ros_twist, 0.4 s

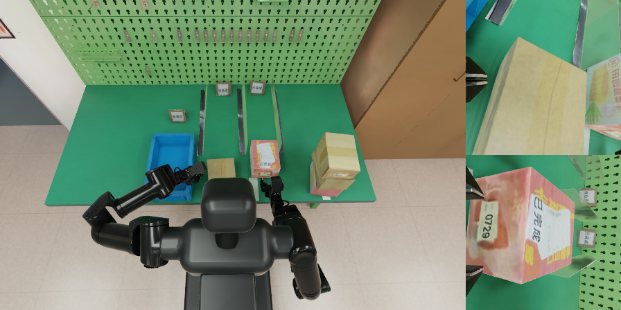R 415 -225 76, 90 5 -43, 7 -100 2, 73. L 424 141 118, 47 -45 -76, -87 -41 -29, 0. Camera -170 -5 1337, 50 -2 -86, -1 -100 1

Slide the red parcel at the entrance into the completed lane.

right_twist: {linear: {x: 0.016, y: 0.021, z: -0.027}, angular: {x: 0.03, y: -0.09, z: -0.09}}
right_gripper: {position: 0.073}
left_twist: {linear: {x: -0.011, y: -0.005, z: -0.041}, angular: {x: 0.03, y: -0.02, z: 0.02}}
left_gripper: {position: 0.000}
